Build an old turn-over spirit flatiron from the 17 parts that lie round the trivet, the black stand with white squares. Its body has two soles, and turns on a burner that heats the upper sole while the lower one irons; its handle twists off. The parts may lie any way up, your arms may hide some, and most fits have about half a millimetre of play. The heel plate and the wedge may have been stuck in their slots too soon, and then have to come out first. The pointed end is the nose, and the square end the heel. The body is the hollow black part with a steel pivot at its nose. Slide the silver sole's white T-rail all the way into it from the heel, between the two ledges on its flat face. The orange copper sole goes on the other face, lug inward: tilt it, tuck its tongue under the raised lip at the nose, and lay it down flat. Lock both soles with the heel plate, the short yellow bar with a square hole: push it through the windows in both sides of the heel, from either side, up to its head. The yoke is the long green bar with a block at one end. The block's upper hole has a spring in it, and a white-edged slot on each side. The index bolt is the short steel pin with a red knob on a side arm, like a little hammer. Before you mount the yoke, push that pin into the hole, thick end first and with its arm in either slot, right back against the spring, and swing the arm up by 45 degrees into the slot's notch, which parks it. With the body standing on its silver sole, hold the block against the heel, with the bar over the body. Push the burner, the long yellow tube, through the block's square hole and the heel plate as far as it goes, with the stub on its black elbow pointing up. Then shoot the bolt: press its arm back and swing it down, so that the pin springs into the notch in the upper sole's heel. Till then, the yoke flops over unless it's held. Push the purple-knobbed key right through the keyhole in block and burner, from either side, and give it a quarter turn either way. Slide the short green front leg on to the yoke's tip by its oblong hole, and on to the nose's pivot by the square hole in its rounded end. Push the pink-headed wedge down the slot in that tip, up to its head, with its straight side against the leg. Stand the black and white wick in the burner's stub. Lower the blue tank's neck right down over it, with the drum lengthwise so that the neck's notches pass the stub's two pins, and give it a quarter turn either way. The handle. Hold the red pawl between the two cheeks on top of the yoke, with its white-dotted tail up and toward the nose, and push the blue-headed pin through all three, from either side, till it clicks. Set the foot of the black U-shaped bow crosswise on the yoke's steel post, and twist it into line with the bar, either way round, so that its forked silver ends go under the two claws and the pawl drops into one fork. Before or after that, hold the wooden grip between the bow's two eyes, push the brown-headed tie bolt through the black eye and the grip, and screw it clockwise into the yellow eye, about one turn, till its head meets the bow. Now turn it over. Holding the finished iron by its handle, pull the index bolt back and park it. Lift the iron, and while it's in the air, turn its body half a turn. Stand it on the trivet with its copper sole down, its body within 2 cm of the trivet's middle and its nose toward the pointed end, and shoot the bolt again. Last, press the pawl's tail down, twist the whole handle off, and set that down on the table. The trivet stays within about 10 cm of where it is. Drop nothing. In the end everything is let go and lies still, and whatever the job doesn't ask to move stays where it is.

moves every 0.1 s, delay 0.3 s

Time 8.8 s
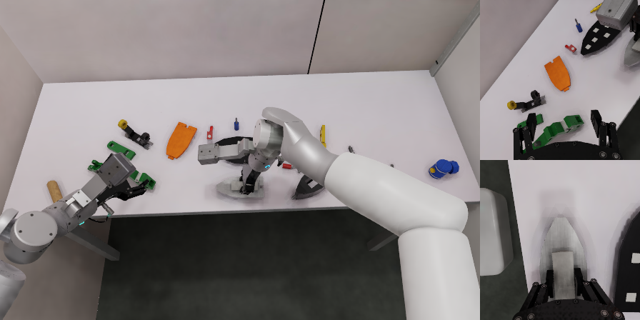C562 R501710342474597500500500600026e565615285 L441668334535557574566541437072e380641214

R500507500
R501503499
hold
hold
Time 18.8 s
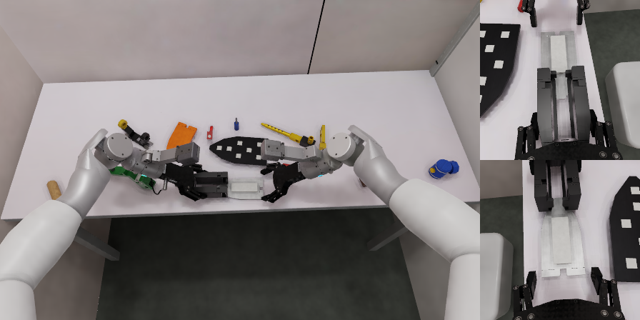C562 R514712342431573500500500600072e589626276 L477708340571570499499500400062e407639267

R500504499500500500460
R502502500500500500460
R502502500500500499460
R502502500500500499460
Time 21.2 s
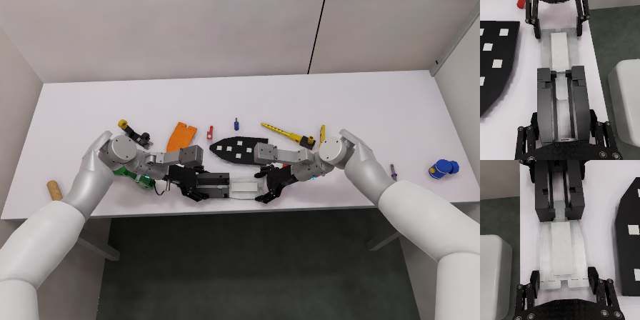C562 R511715342431572500500500600064e586629277 L478711340570571501499502400062e408639267

R501502499 L509500500
R502502499 L512500499
R502502499 L511500499
R501502499 L506500499e502495504
R501502499 L502500499e501495503
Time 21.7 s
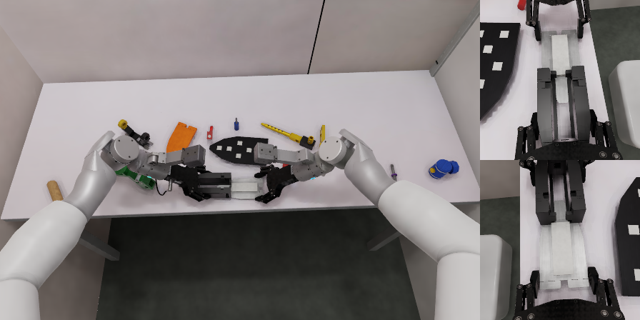C562 R511715342431572500500500600064e586629277 L480711341570572501500501400062e409639267

R502502499
R502502499
R501502499
R501502499
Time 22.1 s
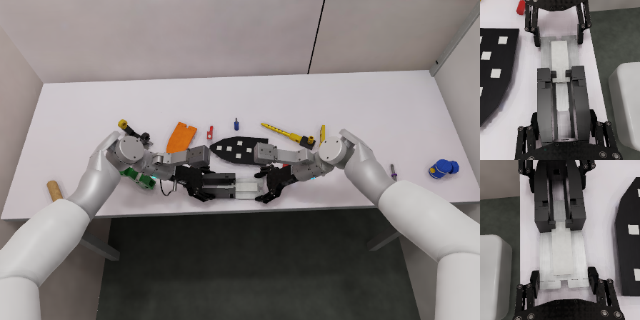C562 R511715342431572500500500600064e586629277 L483711340570571501500501400062e409639268

R502502499
R501502499
R501502499
R501502499
R502502499
R502502499
R501502500
R501502500 L511500500
R502502499 L522500500
R502502499 L530500500
R501502499 L530500500
R501502499 L530500500
R501502499 L529500500
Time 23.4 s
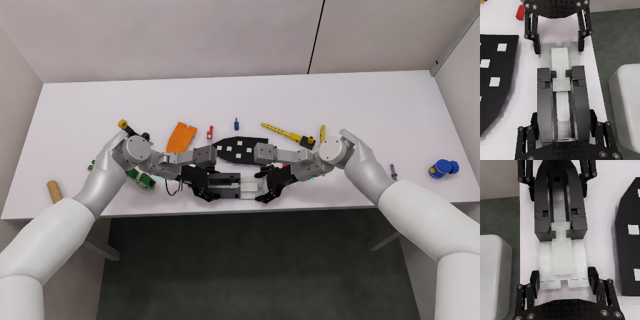C562 R511715342431572500500500600064e586629277 L488711340570572501500501400062e411639269

R501502499 L524500500
R501502500 L518500500
R501502500 L510500500
R501502500 L504500500
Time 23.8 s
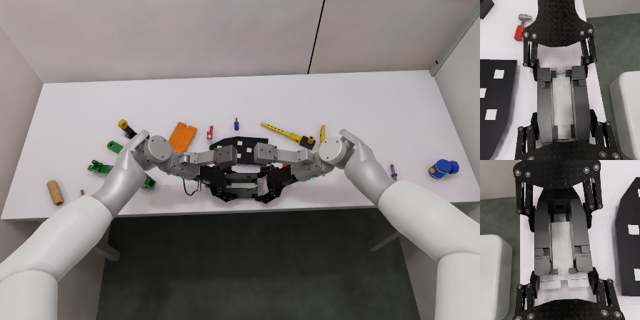C562 R511715342431572500500500600064e586629277 L499711340570572501499502400062e416640271

R501502500
R502502500
R501502500
R501502500
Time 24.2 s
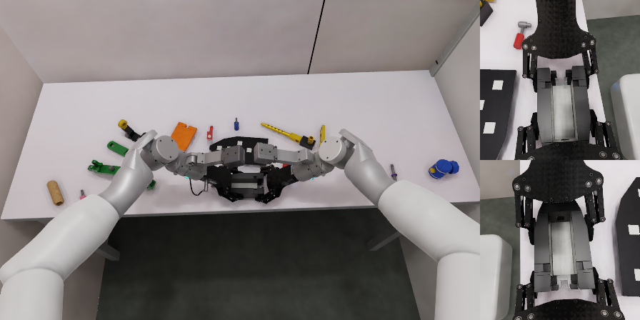C562 R511715342431572500500500600064e586629277 L502711340570572501499501400062e418640272

R501502500
R501502499
R501502499
R501502500
R501502500
R501502499
R501502499
R501502499500500500514 L500500500500500500514
R501502499500500500509 L500500500500500500511
R501502499500500500508 L500500500500500500509
L498501500
L498501500
L498501500
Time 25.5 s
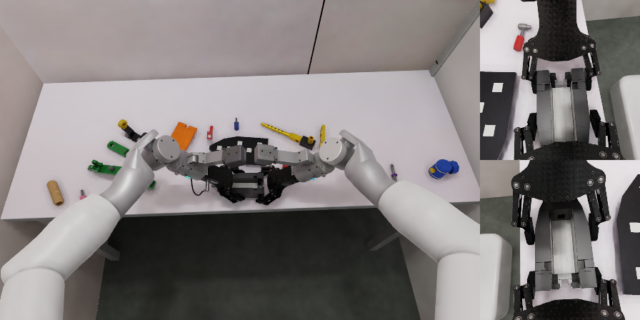C562 R511716342431573500500500600071e586629277 L503711340570571500499501400071e419640272

L497501500
L497501500
hold
R507491500 L491492500
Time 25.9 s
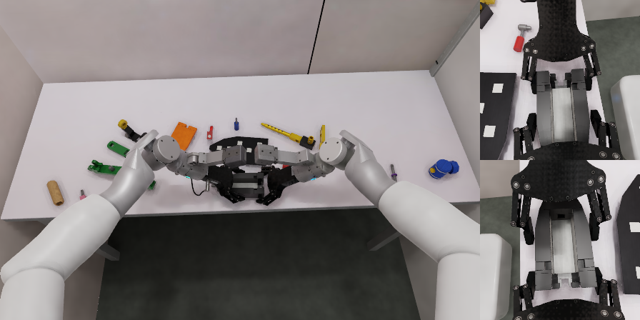C562 R511716342431573500500500600072e586629277 L503710340570571501499502400071e419640272

R514483500 L483484500
R516482503 L480477505496494498500
R512485503 L482476508493488495500
R506491501 L480478517491480493500
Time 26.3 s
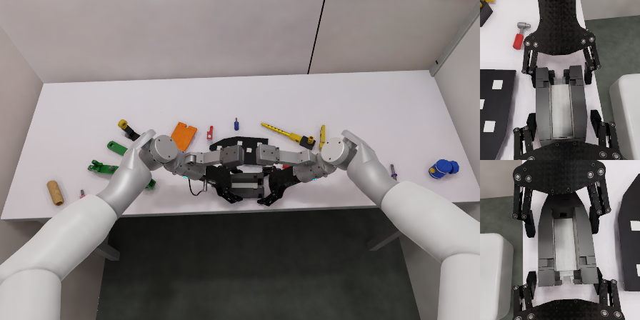C562 R513714341431573500500500600072e588628276 L501709340570572500499501400071e417640271

R501495501 L478481524488474493500
R499498501 L470489532490469495500
R499498502 L464494539492467498500
R499498502 L456504537494468504500
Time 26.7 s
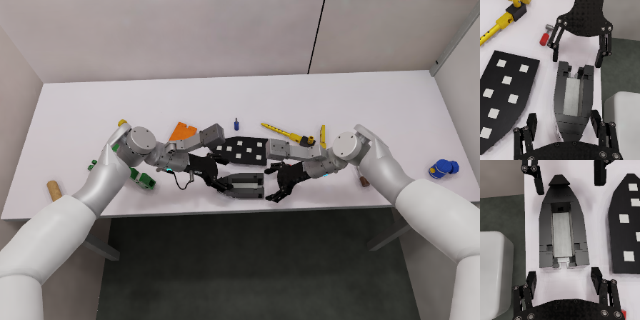C562 R518710341431573500500500600072e591625275 L493699346574567509522489403071e410639268

R500498502 L454508536497470508500
R500498502 L454512530499474510500
R500498502 L455513527500476512500
R500498502 L463512521500480511500
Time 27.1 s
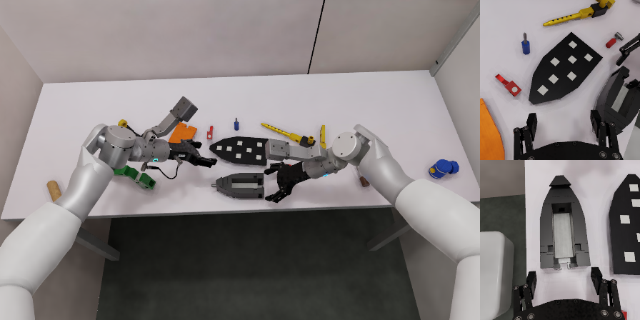C562 R517710341431573500500500600072e591625275 L476698362562570536564481426071e406641265

R500498502 L471510516500485510500
L478508511500489507500
L484506508500492505500
L492504503499496502500
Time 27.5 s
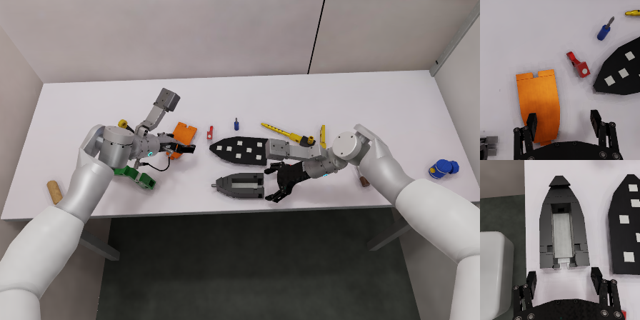C562 R517709342431573500500500600072e591625275 L458703373534578552587495451071e408644264

L498502500
hold
hold
hold
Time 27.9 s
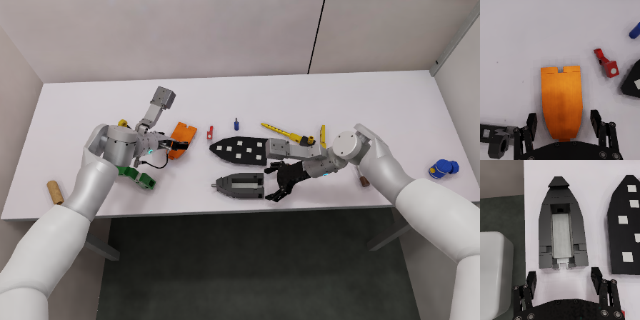C562 R517709342431573500500500600072e591625275 L453705376524580555592501460071e410645265

L502507505
L504514510
L505518512
L505517512
L504514509
L503512507
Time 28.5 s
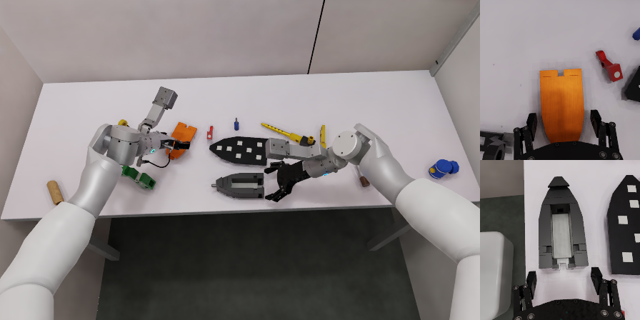C562 R517709342431573500500500600072e591625275 L454709379524580555592500460071e413645266

L501507504501500500460
L500502502501500500460
L499501500500500500460
L499501500500500500460
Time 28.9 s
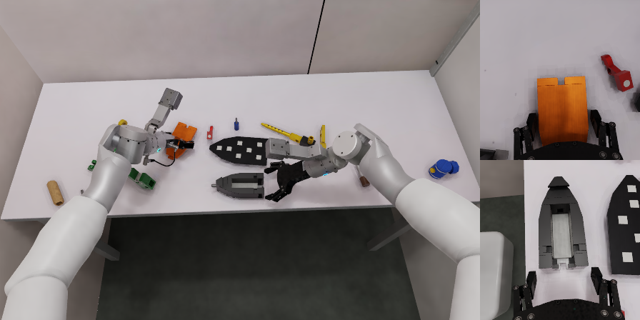C562 R517709342431573500500500600072e591625275 L455714382524580555592500460068e418645270

L499501500500500501460
hold
hold
hold
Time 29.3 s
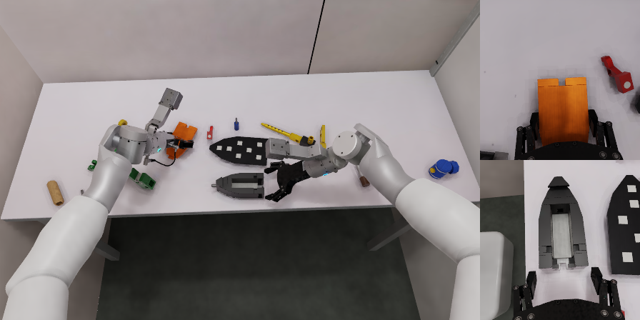C562 R517709342431573500500500600072e591625275 L455714383524580555592500460064e419645270

hold
L499491499
L500482499
L502478502
L502480503
L501488502
L501494502
L502497501
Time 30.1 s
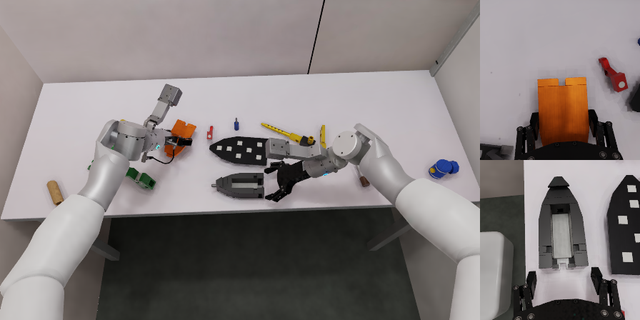C562 R517709342431573500500500600072e591625275 L455709382523580555592501460064e417644269

L502497501
L502497501
L502497501
L502497501
L501498501
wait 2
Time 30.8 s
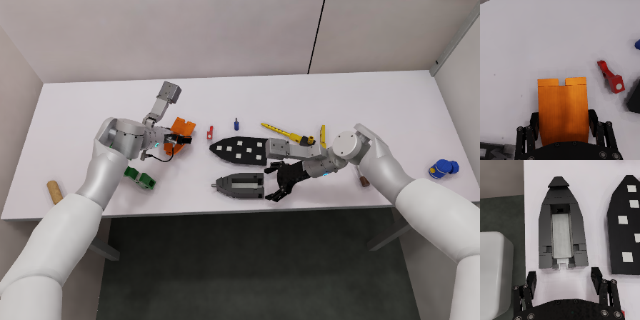C562 R517709342431573500500500600072e592625275 L455707382523580555592501460064e416643269

R512497502499505500500 L510493496500506497490
R525493504498510500500 L520487491500511494490
R535490505498513501500 L531481484502517494490
R536488505498513501500 L541478478502522494490
R529491503498510500500 L547479474502525496490
R519493502499506500500 L547480473503526498490
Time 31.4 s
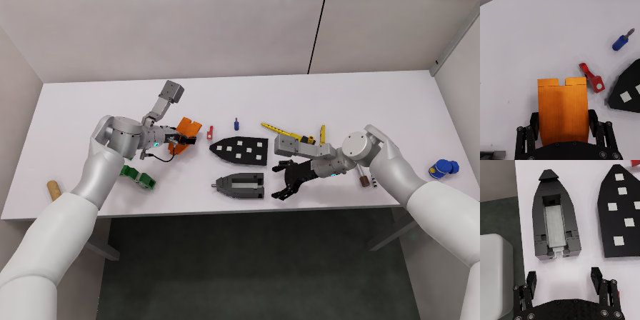C562 R524707343431572505510502600072e596624272 L462703379535578552586495450064e414642269

R508497500 L547483470503527500490
R503499500 L546485468503527501490
L546489465503527502490
L545492462503528503490
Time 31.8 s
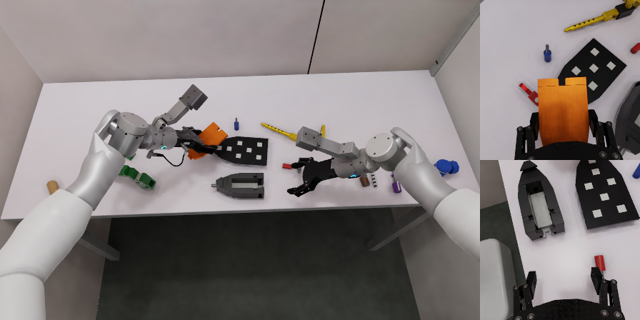C562 R535704344432572512522504597072e603621267 L481695368556574537562493422064e411637270

L538499462503527504490
L531503464502525503490
L521512470500519501490
L513518478500513500490
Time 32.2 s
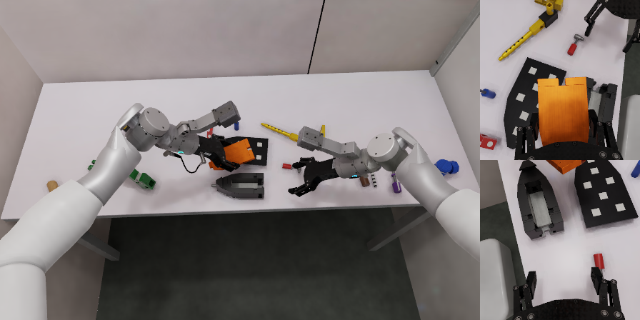C562 R535704344432572512522504597072e604621267 L499691352564575516526498404064e414633274

L504520487499507500490
L501519493
L499512498
L500506499
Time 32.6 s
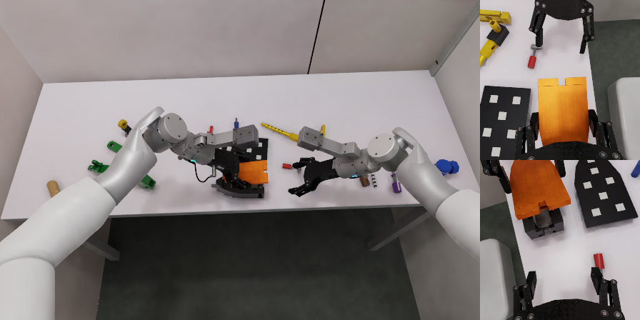C562 R535704344432572512522504597072e604621267 L507695341566575501501500400064e418632276

hold
hold
hold
hold
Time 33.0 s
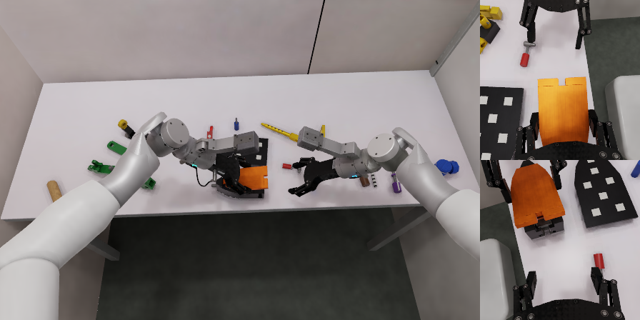C562 R535704344432572512522504597072e604621267 L507699340566575499500499400064e419634276

L499507499501500501490
L498512499502501502490
L499509498
L500503499
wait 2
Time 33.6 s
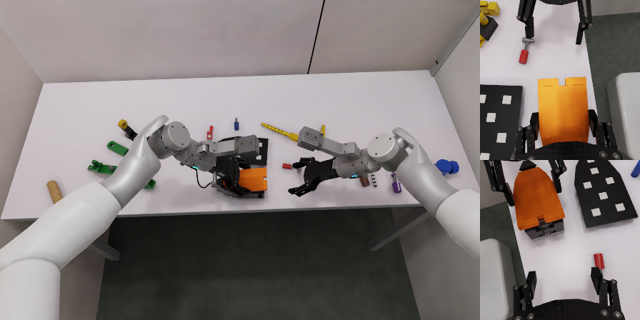C562 R535704344432572512522504597072e604621267 L507702340564576500499500400064e419634275

L496501500500499501490
L492502500500499503490
L494502500
L497501500
L498503500499500504490
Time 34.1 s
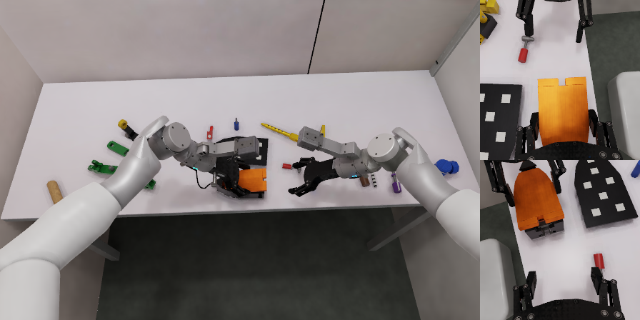C562 R535704344432572512522504597072e604621267 L506702340564577500500501400064e419634275

L498505500499500507490
L500505500500500508490
L499505500500500508490
L499505500500500508490
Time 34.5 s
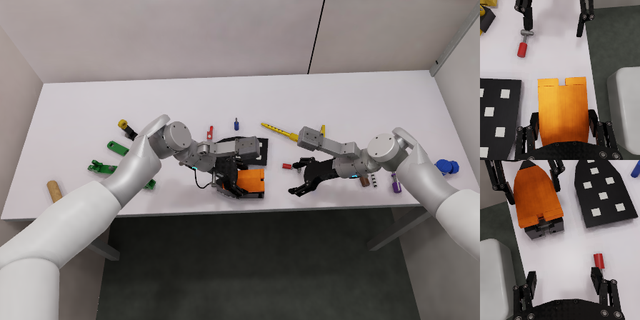C562 R535704344432572512522504597072e604621267 L505703340560580500500500400064e420633276

L499505500500500508490
L500503500500501504490
hold
L498502499
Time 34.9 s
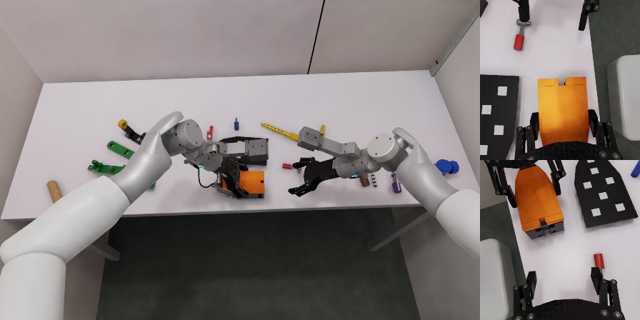C562 R535704344432572512522504597072e604621267 L505705340551586500500500400064e423631278

L498502499
L500502499
L501502499
hold
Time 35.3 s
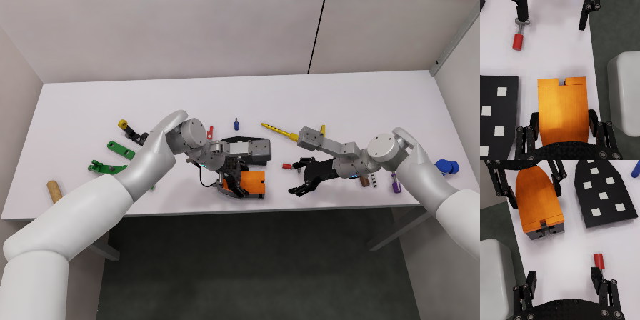C562 R535704344432572512522504597072e604621267 L506705340549587500499500400064e424630278

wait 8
R503501508503507503460
R506503515507513505460
R512506519509520506467
R513506523510526508487
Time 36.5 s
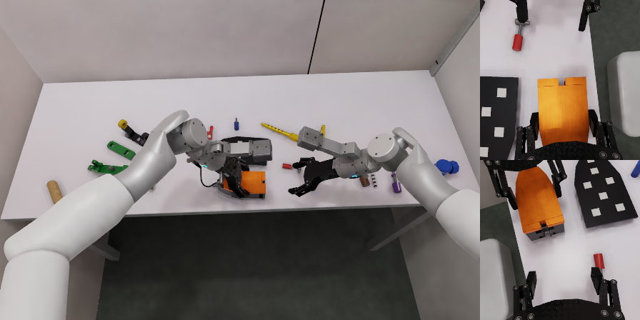C562 R535704345432572515524503597066e605621266 L506705340549587500499500400064e424630279

R515506521509528508500
R515506517508528508500
R516505514506529507500
R517505510504529506500
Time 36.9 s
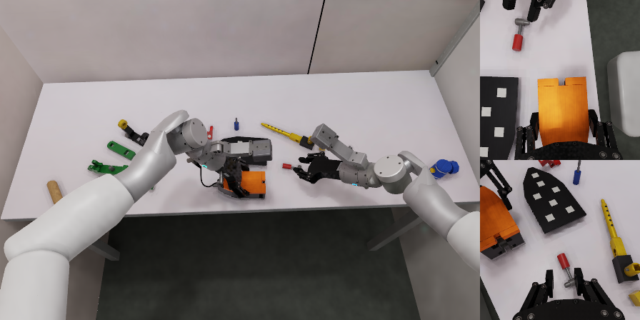C562 R541704356436560548555493583027e610625259 L506705340549587500499500400064e424630279

R516504507503529506500e501520488
R517505506502529506500e496522491
R515506503500529506500
R514506501498529505500
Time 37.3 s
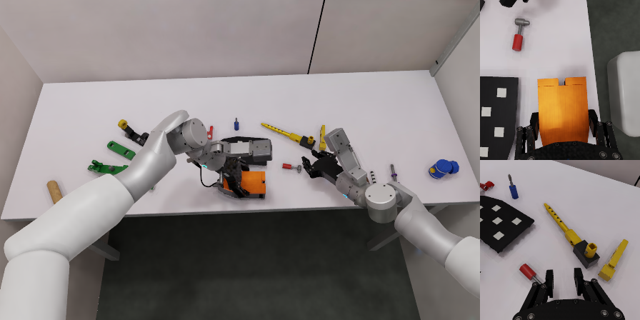C562 R550705363460549577586492550027e613631253 L506705340549587500499500400064e424630279

R510506499497524504500
R508506499497520503500
R506505499498515501500
R503504499499510500500
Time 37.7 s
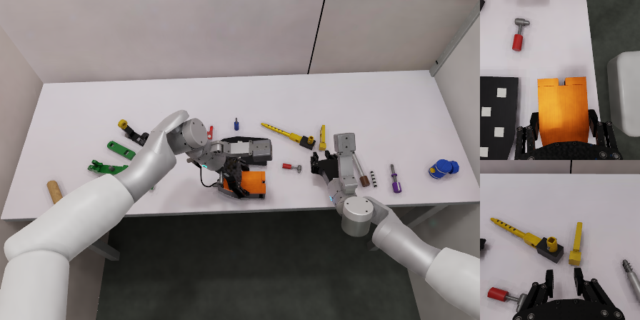C562 R558707365494548588600499508027e610639252 L506705340549587500499500400064e424630279

R502504499499505500500
R500503500
hold
hold
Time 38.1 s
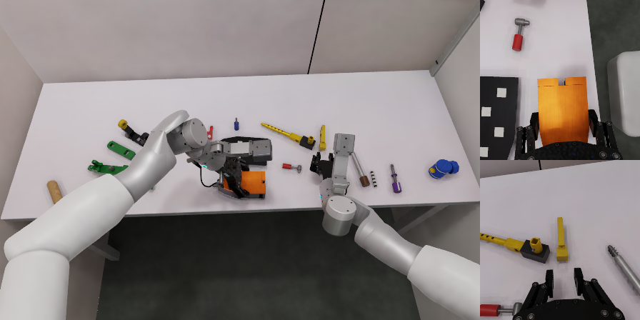C562 R561708364510550586599500488027e606642255 L506705340549587500499500400064e424630279

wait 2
R500505507
R501510515
R502510519
R503509519
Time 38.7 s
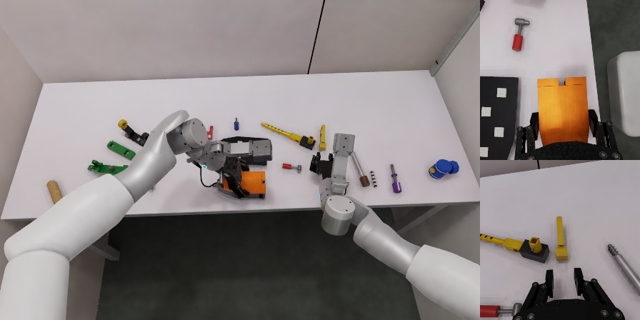C562 R561709365511550586599500488027e605643255 L506705340549587500499500400064e424630279

R503507516
R502506513
R501503507500500499473
R500500503500500499473
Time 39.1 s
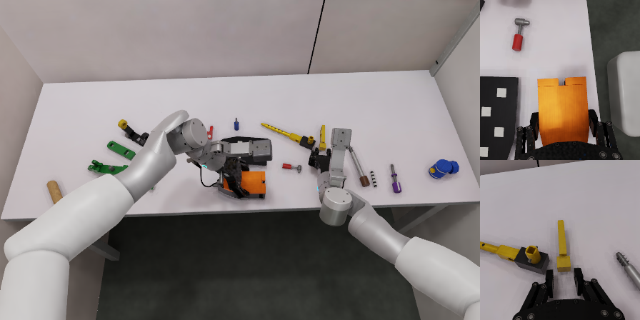C562 R562713372511550586599500488027e601645258 L506705340549587500499500400064e424630279

R500499501500500500484
R500499500500500500484
R500499500500500500484
hold
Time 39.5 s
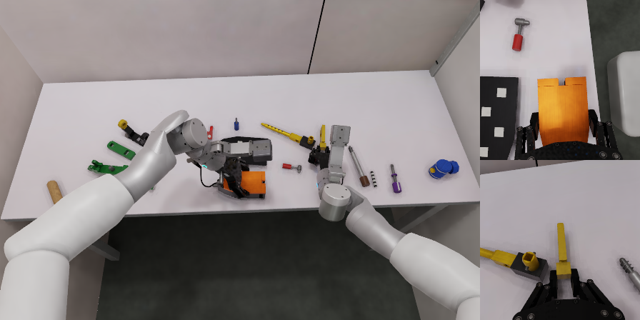C562 R562714374511550586599500487017e599645260 L506705340549587500499500400064e424630279

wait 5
R500491500
R500482500
R500479502
R500483502
R500491501
R499496500
hold
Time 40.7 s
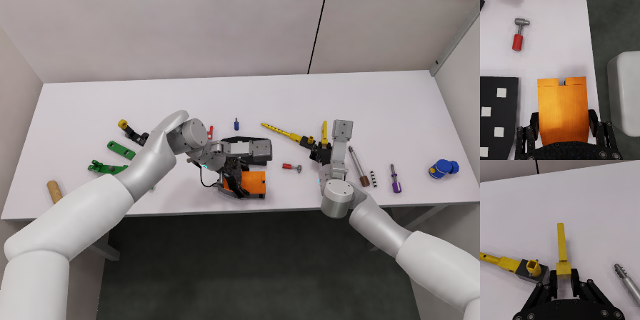C562 R562709374511551585599499487017e601643260 L506705340549587500499500400064e424630279

hold
hold
hold
R500496486504501498490
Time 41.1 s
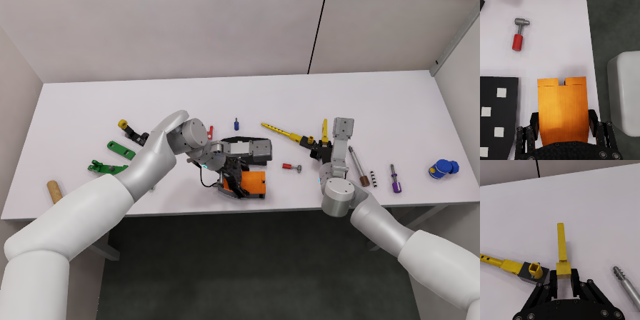C562 R562707374511550586599500487017e602642259 L506705340549587500499500400064e424630279

R500492472506503496490
R488498452505501496490
R479499442505500497490
R471505436502498499490
R467507437e503517479
R464508439499497502490e499521479
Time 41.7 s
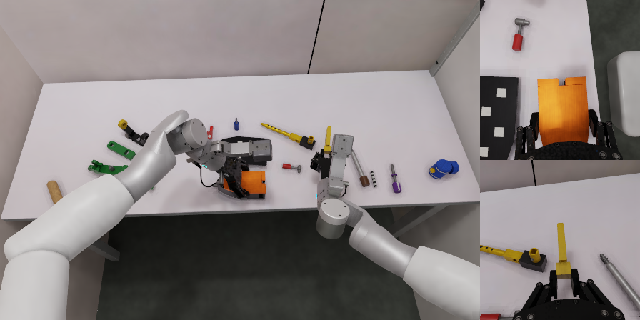C562 R561703361517541589598495483017e605644254 L506705340549587500499500400064e424630279

R461510441498497505490
R458510443497497506490
R455511445496497506490
R452512452495496505490e480532479
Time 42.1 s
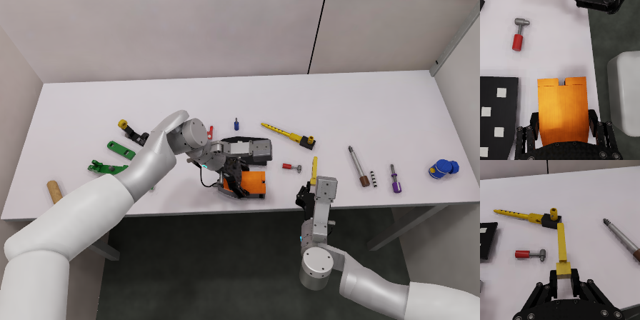C562 R548704337515540590599496485017e606650247 L506705340549587500499500400064e424630279

R450513458494495504490e474541465
R457513472494496502490
R461513484495494500490
R472508498497495498490e480516490
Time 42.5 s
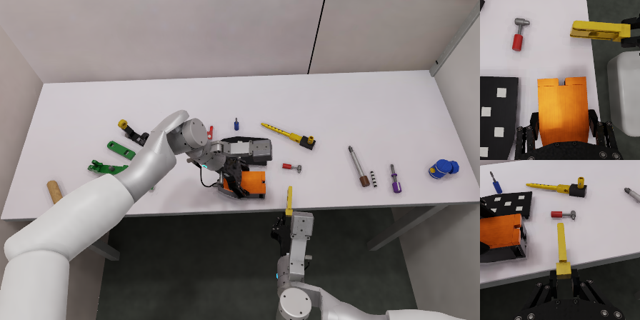C562 R529707317508545589600501491017e600659241 L506705340549587500499500400064e424630279

R481506504498496497490e483515487
R493505504
R498503501
hold
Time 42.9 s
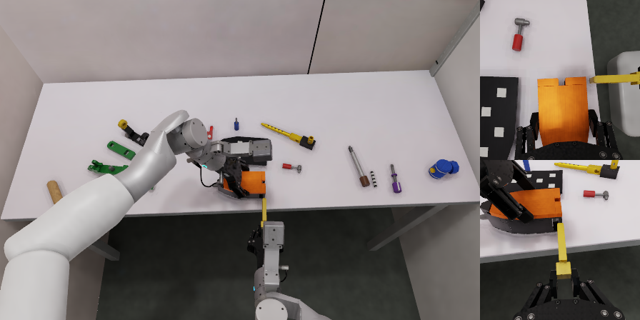C562 R515711313502550587600500498017e591668236 L506705340549587500499500400064e424630279

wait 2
R499501503
R500501506500499501490
R500500505e500503492
R502500502e499503492
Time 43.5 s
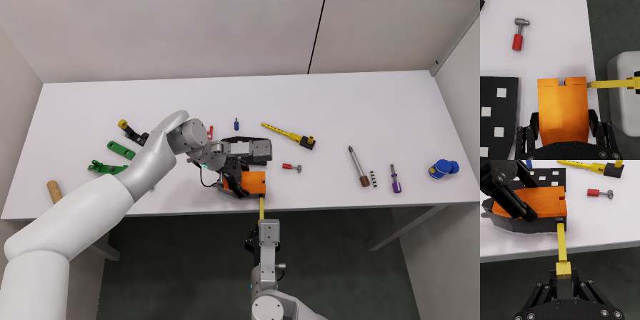C562 R514712313502550586600499499017e589670234 L506705340549587500499500400064e424630279

R501502502
R500501507
R500500509e494505491
R500499509e493507488
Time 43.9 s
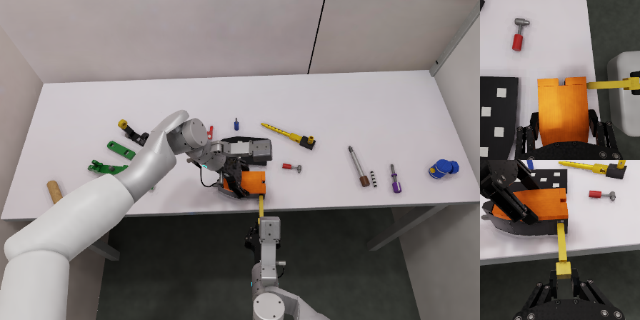C562 R514712315500550586600500499017e589671232 L506705340549587500499500400064e424630279

R500501503
hold
hold
hold
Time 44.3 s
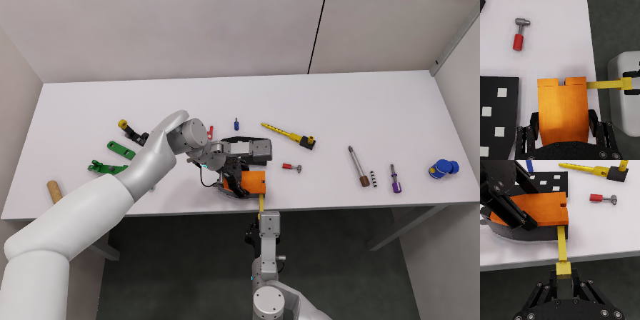C562 R514712318501550586600500499017e587672230 L506705340549587500499501400064e424630279

R500500505
R500500511
R500500512
R500500510e493505492
R500500506e494505490
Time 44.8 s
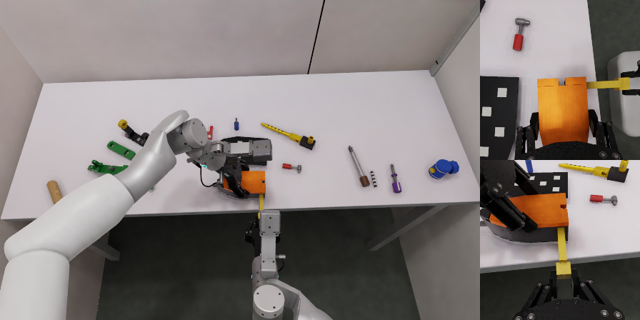C562 R514712319500550586600500499017e587672230 L506705340549587500499501400064e424630279

hold
hold
hold
R500500506
